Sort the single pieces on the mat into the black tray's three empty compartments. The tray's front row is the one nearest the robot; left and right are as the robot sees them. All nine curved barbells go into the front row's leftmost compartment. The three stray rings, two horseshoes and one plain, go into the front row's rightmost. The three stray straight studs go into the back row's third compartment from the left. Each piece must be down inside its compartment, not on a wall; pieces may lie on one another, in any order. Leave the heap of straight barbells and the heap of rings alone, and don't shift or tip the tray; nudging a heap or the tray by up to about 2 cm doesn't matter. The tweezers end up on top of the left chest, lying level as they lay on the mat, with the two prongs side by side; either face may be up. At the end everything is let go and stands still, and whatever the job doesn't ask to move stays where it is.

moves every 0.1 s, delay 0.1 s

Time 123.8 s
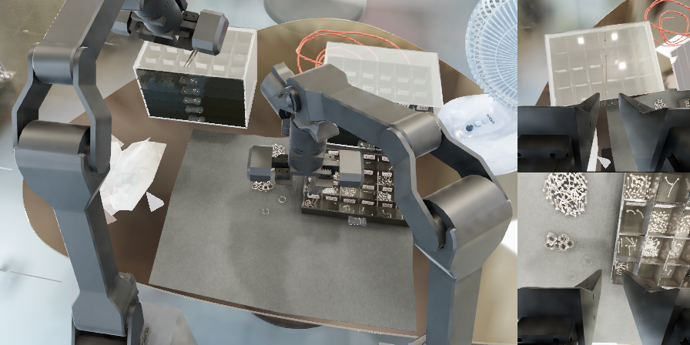C556 R516666353502600499600498491024 L467625403514590542595500468023

R484504503
R495502500
hold
hold
hold
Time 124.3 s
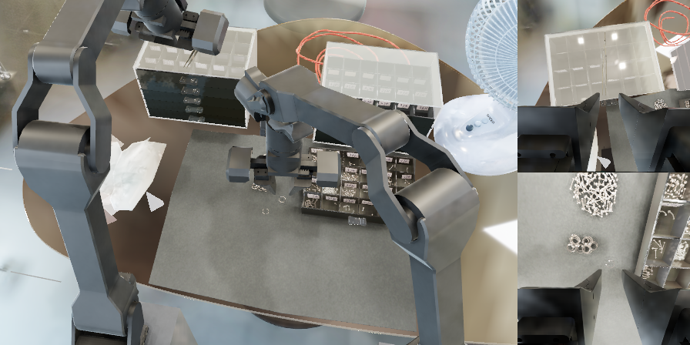C556 R510668354502600498600498492024 L467625403514590542595500468023

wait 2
R500502500
R499505501
R500510500
R500514500
R500514500
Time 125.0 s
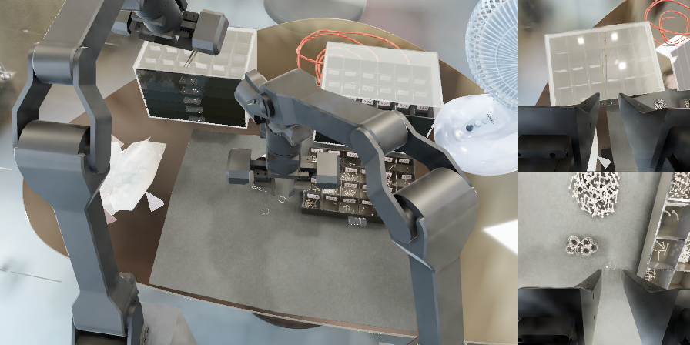C556 R510669354502600499600498492024 L467625403514590542595500468023

R500513500
R501509500
R500506500
R500503499500500501495
R501502500500500501495
